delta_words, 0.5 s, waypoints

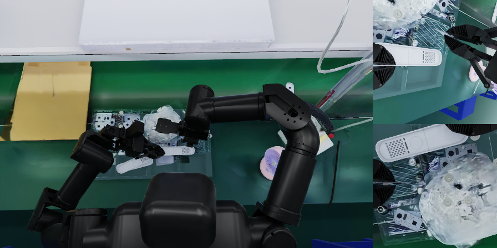R 26 1055 357, -1 98 21, 19 -21 96, 3. L -96 1076 291, 78 62 -11, 2 -20 -98, 1. Camera 1161, 1 93 36, 100 -1 0

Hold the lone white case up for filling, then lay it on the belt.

R left 24 up 4 near 40 tipaway 15 ccw 9 tipright 3 close 3 L away 1 tipaway 0 close 1
